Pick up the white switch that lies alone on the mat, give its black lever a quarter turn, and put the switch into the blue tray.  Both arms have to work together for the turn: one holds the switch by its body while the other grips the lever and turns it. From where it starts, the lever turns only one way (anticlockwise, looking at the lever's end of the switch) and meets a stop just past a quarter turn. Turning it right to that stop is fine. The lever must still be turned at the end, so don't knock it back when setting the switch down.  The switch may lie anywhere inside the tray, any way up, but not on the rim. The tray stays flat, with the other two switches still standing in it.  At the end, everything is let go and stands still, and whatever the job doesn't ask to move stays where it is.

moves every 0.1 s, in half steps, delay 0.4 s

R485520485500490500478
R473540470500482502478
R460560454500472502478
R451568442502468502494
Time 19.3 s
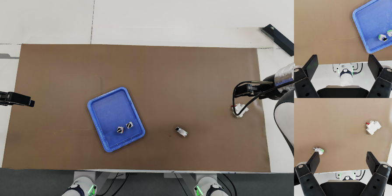C581 R599631272505600496600494493087e603581157 L394623262504599489600496495088e400583155

R450568431504466504500
R450566425506466504500
R452566424506466504500
R452566426505468506500
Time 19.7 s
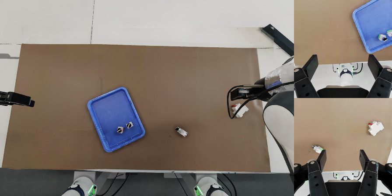C581 R595637270506600494600494501065e603580155 L394623262504599489600496495088e400583155

R452568426505468506500
R452568428505466506500
R452568430505466506500
R452566430505466506500
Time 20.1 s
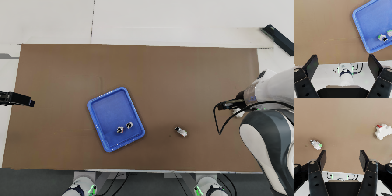C581 R588647262506600495598495518065e602579148 L394623262504599489600496495088e400583155

R452566432505466506500
R452564432505468506500
R452564432505468506500
R452564432505466506500
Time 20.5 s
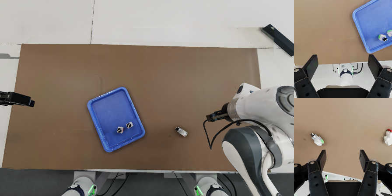C581 R581658254505600496594496534065e603579140 L394623262504599489600496495088e400583155

R453564434505466506500
R455566434505466506500
R455566436505468506500
R457568438505468508500
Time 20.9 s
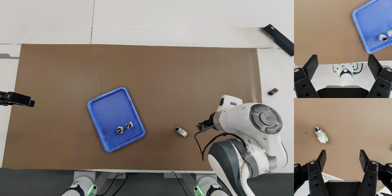C581 R574668246505600496587498549065e603579135 L394623262504599489600496495088e400583155

R463570445505468508500
R468568451505468506500
R476562458505472506500
R479552464503476506500
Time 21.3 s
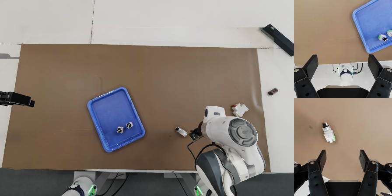C581 R567679238504600497578499563065e604579132 L394623262504599489600496495088e400583155

R484532475503484506500
R489526485503488506500
R491524491504488504500
R493526493504488504500
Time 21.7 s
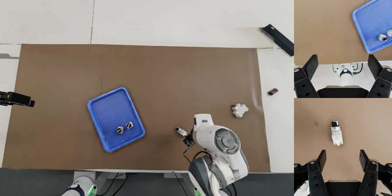C581 R562690232503600498567499574065e604579131 L394623262504599489600496495088e400583155

R493526493502490504500
R490526495502490504500
R490526497502492504500
R490526499502492504500
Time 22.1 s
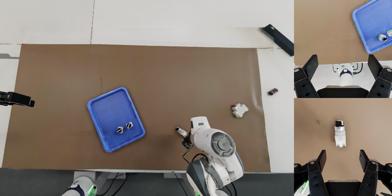C581 R561695230502600499563499578065e604579131 L394623262504599489600496495088e400583155

R490526497502492504500
R492520497502494504500
R492514497502496504500
R492508499
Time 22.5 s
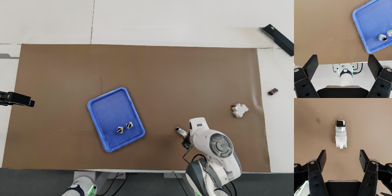C581 R561698230502600499560499580065e604579132 L394623262504599489600496495088e400583155

R492506499
R492504499
R492504499
R492504499
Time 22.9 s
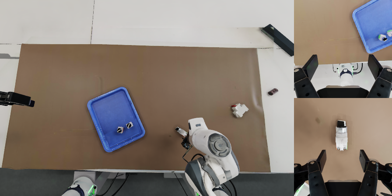C581 R561700229502600500558499581065e604579133 L394623262504599489600496495088e400583155

R492504499
R492504499
R492506497
R496504498
R498502498
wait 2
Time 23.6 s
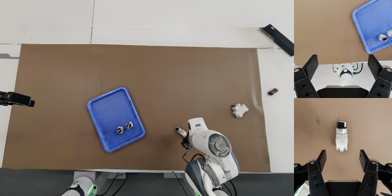C581 R561700230501600500557499582065e604579133 L394623262504599489600496495088e400583155

hold
R498520500
R498538500
R498556500
R498564500
R498560502
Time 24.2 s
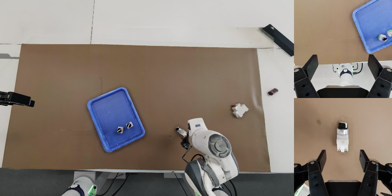C581 R560701229500600500557500582065e603579133 L394623262504599489600496495088e400583155

R496550502
R496534502
R496526502
R496520502
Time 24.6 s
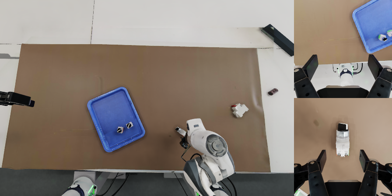C581 R560707229500600501557499582065e602579137 L394623262504599489600496495088e400583155

R498518500
R498520500
R498522500
R498522500
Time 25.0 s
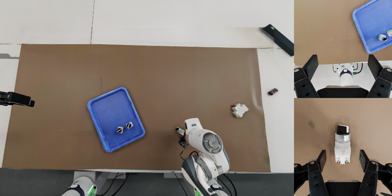C581 R560713229500600500557500582065e600579142 L394623262504599489600496495088e400583155

R498518500
R498512500
R498506502
R498502502500500498460
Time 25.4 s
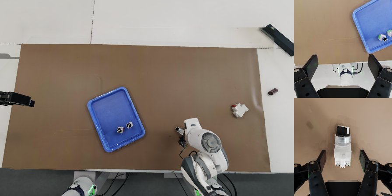C581 R560716229499600500557500582065e600579144 L394623262504599489600496495088e400583155

R498502502500500498460
R498502502500500498460
R498502502500500498460
R498502502500500498465
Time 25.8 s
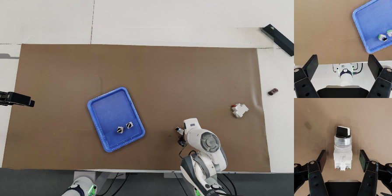C581 R560717229499600500557500582065e599579145 L394623262504599489600496495088e400583155

R498502502500500498470
R498502502500500498470
R498502502500500498470
hold
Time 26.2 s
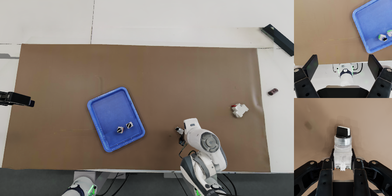C581 R560717229499600500557500582029e599579145 L394623262504599489600496495088e400583155

hold
hold
hold
hold
hold
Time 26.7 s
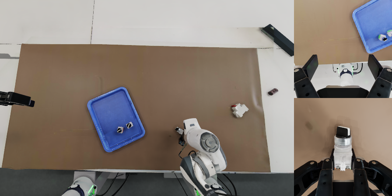C581 R560717229500600500557500582029e599579145 L394623262504599489600496495088e400583155

hold
hold
hold
hold
hold
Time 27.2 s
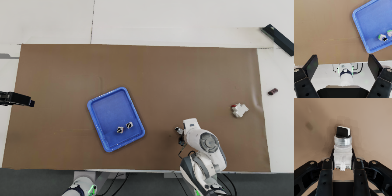C581 R560717229500600500557500582029e599579145 L394623262504599489600496495088e400583155

hold
R502470504498498502490
R502440504
R502440502498496502490
R497418506497486506490 L518508502504502494460
R494402505497478512490 L536518503507504491460
R489386507495472516490 L554526505511504485460
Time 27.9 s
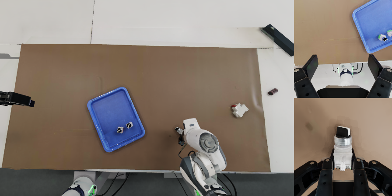C581 R559717229500600500557500582029e599579145 L394623262504599489600496495088e400583155

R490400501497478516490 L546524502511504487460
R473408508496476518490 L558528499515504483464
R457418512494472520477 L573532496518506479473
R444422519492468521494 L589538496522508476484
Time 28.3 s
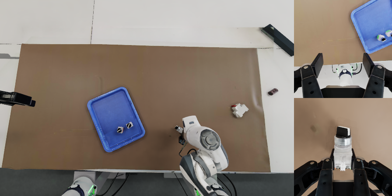C581 R558710232500600499552501585029e600579143 L396624263506599490600494495065e400583155

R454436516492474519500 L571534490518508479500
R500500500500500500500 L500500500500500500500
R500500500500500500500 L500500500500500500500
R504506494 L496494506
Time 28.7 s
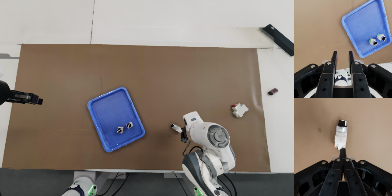C581 R554698236495600499541503591000e602579140 L405628265514599495599486492022e400583152

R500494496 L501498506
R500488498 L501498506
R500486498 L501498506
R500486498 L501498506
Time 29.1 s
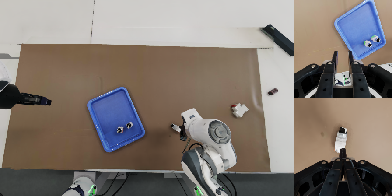C581 R552695238493600498537505593000e602579141 L409631265518598498598482490021e401582148

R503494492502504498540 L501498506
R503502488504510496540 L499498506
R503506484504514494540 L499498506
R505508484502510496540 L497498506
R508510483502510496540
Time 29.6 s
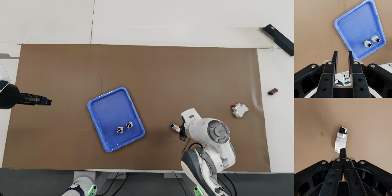C581 R552696238493600497538505593000e601579142 L410631265518598498598482490021e400582148

R512510483503510494528
R512512483504512494515
R512514483504514494500
R511510485502510496500
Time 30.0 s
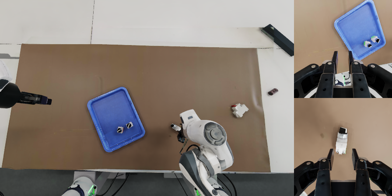C581 R551697237495600499543503590044e601579141 L410630266518598498598482490021e400582149

R513506489502506496500
R513500493
R512498495
R510498495
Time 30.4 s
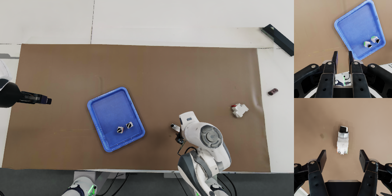C581 R551699236498600500548501588065e601579141 L410630266518598498598482490021e400582149

R510498495
R510498495
R510498495
R512498495
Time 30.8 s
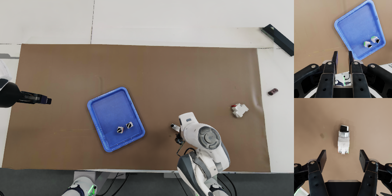C581 R551700235499600500549500587065e600579141 L410630266518598498598482490021e400582149

R510498495
R510496495
R508494497
R508494497
R508494497
R506494497
R506494497
R506494497
R506494497
R506494497
R506494497
R506494495
R504494494
R504494496
R502494496
R502496498
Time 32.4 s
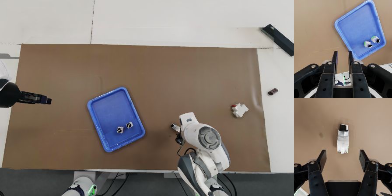C581 R552700235500600500550500587065e600579141 L410630266517598498598482490021e400582149

R502496498
R502496498
R502516498
R502536498
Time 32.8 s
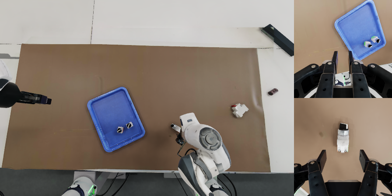C581 R552700235500600500550500587065e601579140 L410630266517598498598482490021e400582149

R502556498
R500564498
R498566502
R496560506
R495544508
R495536508
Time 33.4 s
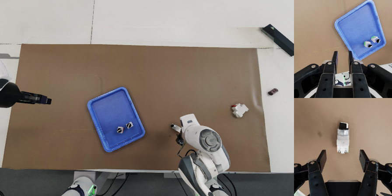C581 R553703234499600502550499587065e601579141 L410630266517598498598482490021e400582149

R495532508
R495530508
R496530506
R496532506
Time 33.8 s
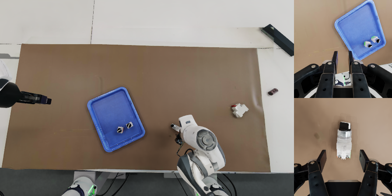C581 R554710234499600502550499587065e599579145 L410630266517598498598482490021e400582149

R496532506
R496528506
R496524506
R495518508
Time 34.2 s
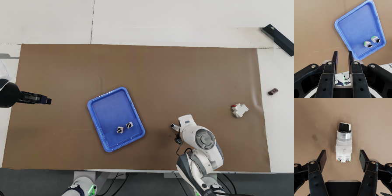C581 R553713234499600502550499587065e598579147 L410630266517598498598482490021e400582149

R495514508498500500460
R496512506498500500460
R496512506498500500460
R496512506498500500460
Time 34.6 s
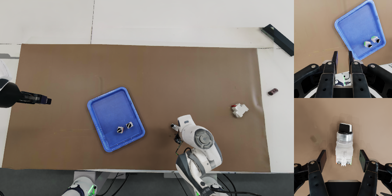C581 R553715234499600502549499587065e597579149 L410630266517598498598482490021e400582149

R496512506498500500465
R496512506498500500470
R496512506498500500470
R496512506498500500470
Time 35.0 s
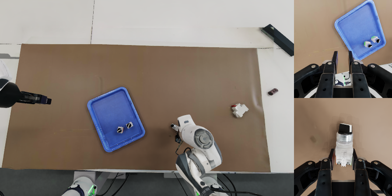C581 R553715234499600502549499587032e597579149 L410630266517598498598482490021e400582149

R496512506
R496512506
R496512506
R496512506
R496512506
R496512506
R496512506
R496512506
R496512506
R496512506
R496512506
R496512506
R496482506 L514510503501508492500
R496452506 L530520507503516486500
R487424509501500506490 L543530510504524478500
R481400508503500510490 L553540513504528472500
R475382506505500512490 L557546519507530470500
R462384503505500516490 L556548523509530469500
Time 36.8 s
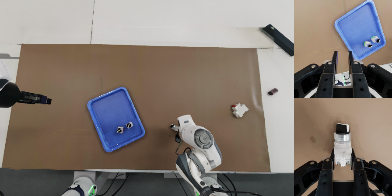C581 R553715234499600502549499587029e598579148 L410630266518598498598482490021e400582149

R446392503504500518490 L556546525509530469500
R431402504502498518490 L556544525509528469500
R415422509502496518490 L556542525511528469500
R405436512502496518490 L556542525511528469500
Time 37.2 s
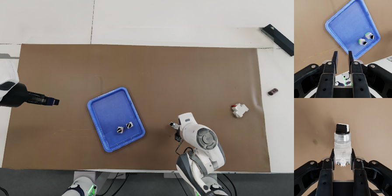C581 R551706238497600505550497586029e599579145 L416634266527596495593473477021e400583150

R400446516502498520490 L554542525511528469500
R423464511499500516490 L540532522508518475500
R420474519499500516490 L540532522508518475500
R411478527501502516490 L544532524510520473500
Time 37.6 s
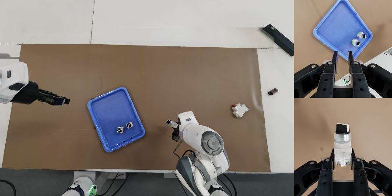C581 R542694241490599511550496586029e601579140 L424639268538592492585462464021e400583153

R397478531502502518490 L550536524511524471500
R414482523501500516490 L538530521508518477500
R410482524501500516490 L538534521508518477500
R407478528500500518490 L542532522508520473500
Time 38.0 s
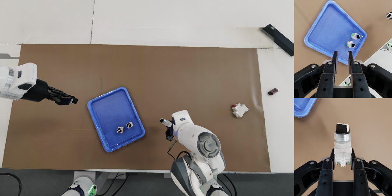C581 R533688244485598513550496587029e599579141 L430643269547588489576454454021e400584157

R397474533502502520490 L548532524511522469500
R416478523501502516490 L538526521508516475500
R414478525501502516490 L538528521506518474500
R407476526501500516490 L542528520508520475500
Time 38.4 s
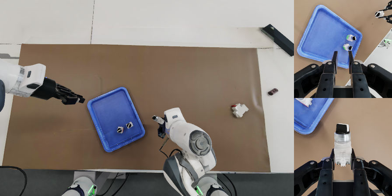C581 R522687248479596516550496587029e597579146 L435647270553583485566448445021e400585161

R397472531502500518490 L548528522509524471500
R416476525501500516490 L538520521506518476500
R413478527501502516490 L540520522506520474500
R409478528501502516490 L544520522506522472500
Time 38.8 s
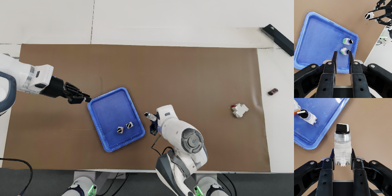C581 R511685252474595519550496587029e593580151 L441651272559578481555444438021e401586165

R399474533502502518490 L550522522507524468500
R418478525501500516490 L540518524506518474500
R415478527501500516490 L548526524507522470500
R415476529501500516490 L554528521507528466500
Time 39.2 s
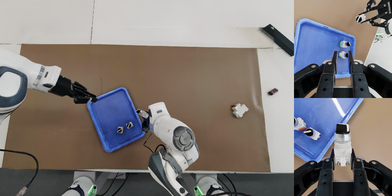C581 R501683256469592522550496587029e590582156 L446655272564573476542440432021e401588170

R426476522501502514490 L548522520507524468500
R445482513499502510490 L549526518507522468500
R463486507497500508490 L545524516507522468500
R478486504 L543520512507520468500
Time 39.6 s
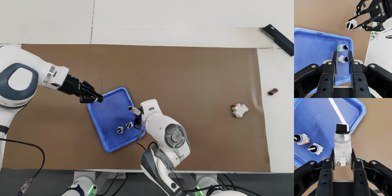C581 R490681260464590525550497587029e587584161 L452659272568567469528438427021e402591176

R484484503 L535512513506516472500
R484484501 L529508515506512476500
R486486501 L525504512506508480500
R486488499 L521502512506506482500
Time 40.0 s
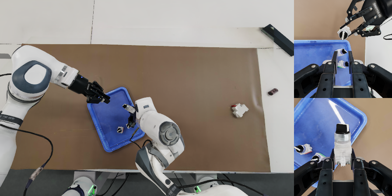C581 R484680262461588525550498586029e584585164 L459664272570559461511437424021e403595182

R488492497 L521502510506504482500
R488492497 L521502510504502482500
R488492497 L521504508504502482500
R488492497 L519504508503502484500
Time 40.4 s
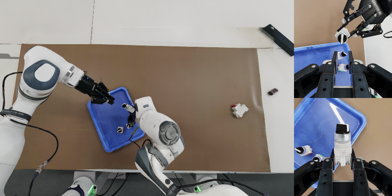C581 R484679262460588526551498586029e584585164 L463667271571555456502437422021e403597186

R488494497 L515502509503500484500
R488494497 L511500511503500486500
R490494497 L509498513503498486500
R494496497 L507496513503498488500
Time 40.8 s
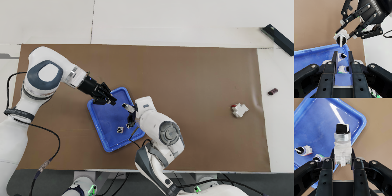C581 R484679262460588526551498586029e584585164 L465668270571554455498437422021e404598187

R494496499 L507496513503498488500
R494496499 L507496513503498488500
R494496499 L507496513503498488500
R494496497 L507496513503498488500
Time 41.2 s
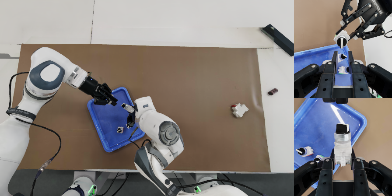C581 R483679262459588525551499586029e584585164 L466668269571553454496438422021e404598187

R494498497 L507496513503498488500
R496498498 L505498512503498490500
L501500510501498492500
L499502508
L499500506
L501498506
L502496504
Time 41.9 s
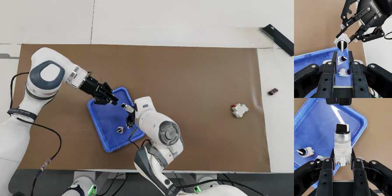C581 R483679262459588525551499586029e584585164 L467668270573551455494439421021e404598188

L500498504
L500498504
L500498504
L500498504
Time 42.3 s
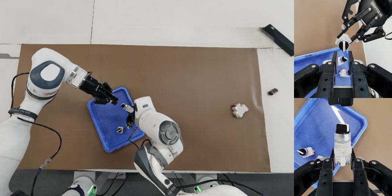C581 R482678262459588525551499586029e584585164 L467668271574550455494439421021e403599188

L500498504
L500498504
hold
hold
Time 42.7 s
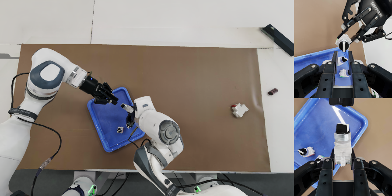C581 R482678262459588524550500586029e584585164 L467668271574550455493439421021e403599188

hold
hold
hold
L510504495
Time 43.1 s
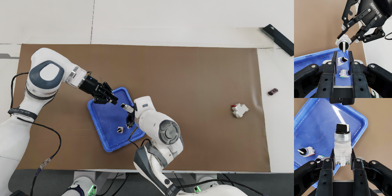C581 R482678262459588524550500586029e584585164 L467668271574550455493439421021e403599188

L519508488502498502500
L527512484
L530516480
L530518478
L526518478502494504500
L518514481502494504500
L514512481502494504500
L512512479502494504500
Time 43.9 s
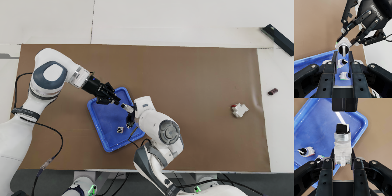C581 R482678262459588524550500586029e584585164 L470668270574549454492439421021e404599189

L514512479504494504500
L516512477504494504500
L512508477504494504500
L506506478504496504500
